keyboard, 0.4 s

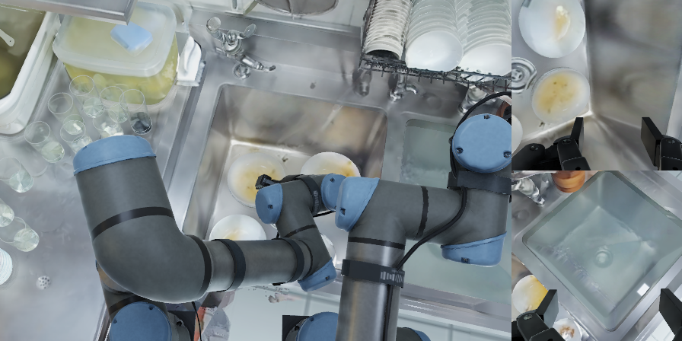R 416 837 379, 41 87 26, 54 0 -84, 88. L 34 1207 499, -43 83 35, -83 -52 20, 53. Camera 1632, 0 91 42, 100 0 0

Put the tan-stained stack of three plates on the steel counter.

L> d22 f102 w53 k5 e3 j2 x1
